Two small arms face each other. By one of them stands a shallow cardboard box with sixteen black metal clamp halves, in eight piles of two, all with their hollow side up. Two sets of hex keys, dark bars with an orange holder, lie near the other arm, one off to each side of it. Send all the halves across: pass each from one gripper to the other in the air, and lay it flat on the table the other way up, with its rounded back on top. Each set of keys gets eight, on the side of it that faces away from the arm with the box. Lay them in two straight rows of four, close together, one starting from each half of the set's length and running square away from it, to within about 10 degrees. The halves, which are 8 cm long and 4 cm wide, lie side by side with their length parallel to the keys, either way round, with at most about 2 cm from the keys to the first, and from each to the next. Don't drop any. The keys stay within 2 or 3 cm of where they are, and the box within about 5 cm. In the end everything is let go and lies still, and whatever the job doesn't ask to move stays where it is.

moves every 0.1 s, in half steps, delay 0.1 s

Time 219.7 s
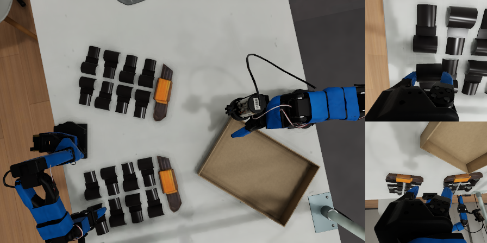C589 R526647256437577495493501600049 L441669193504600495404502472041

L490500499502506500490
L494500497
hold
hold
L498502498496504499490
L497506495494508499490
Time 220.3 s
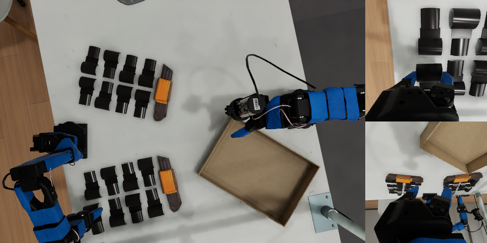C589 R526647256437578495492501600049 L438669193502600500403502477041

L499514496494506499490
L498522498494506499490
L498524500496506499490
L498524500
L498518500
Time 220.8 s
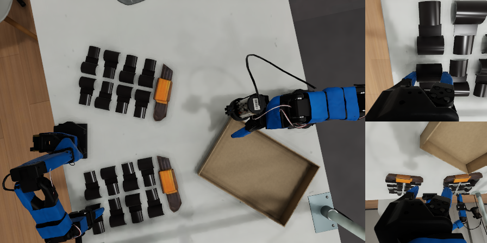C589 R526647256437578495492501600049 L438674192503600495402502480041

L498512500
L494506497498500500514
L492502497498500500506
L492500499
L496500501
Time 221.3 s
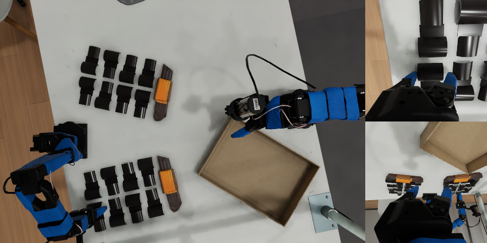C589 R526647256437578495492501600049 L437676192503600496402502481048

L500488502500500500500
L502478502500498500500
L523466507496486499500
L543456510488478496500
L573456527481458493500
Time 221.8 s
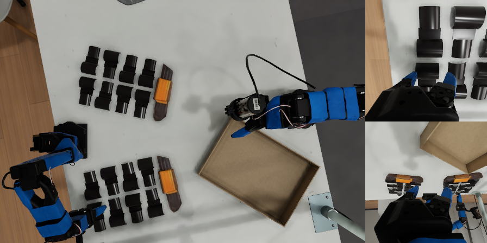C589 R526647256437578495492501600049 L440671194504600495403502475047

L593464542477446491500
L603466570476434484505
L606462588475426478505
L595460609476422472510
L581458625481420467507
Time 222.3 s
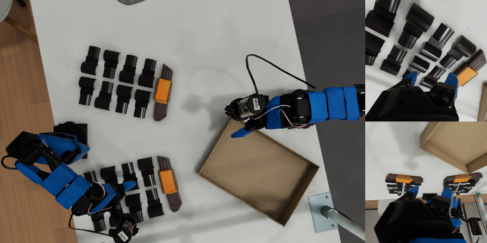C589 R526647256437578495492501600049 L466659211527594481436503423052

L556460629487424468500
L534462626494430469500
L517470608498442471500
L503476587501454478500
L498486554502472488500
